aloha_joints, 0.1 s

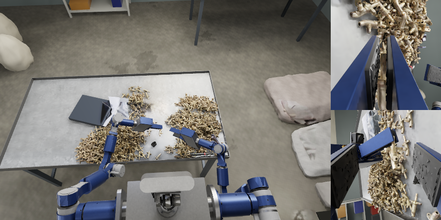R joints -94 93 90 -117 51 70 30, 464 -69 153, 56 74 -38, -14 -37 -92, 51. L joints -123 -107 94 -64 -48 82 -5, 530 15 101, 6 -88 -46, -15 -47 87, 5. Camera -92 12 1286, 54 -3 -84, -6 -100 0
[-2.155, -1.870, 1.638, -1.125, -0.832, 1.425, -0.091, 0.06, -1.640, 1.615, 1.579, -2.044, 0.882, 1.216, 0.530, 0.59]

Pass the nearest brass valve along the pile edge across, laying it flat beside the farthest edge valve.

[-2.161, -1.885, 1.611, -1.119, -0.809, 1.438, -0.240, 0.00, -1.630, 1.620, 1.575, -2.028, 0.881, 1.216, 0.529, 0.58]
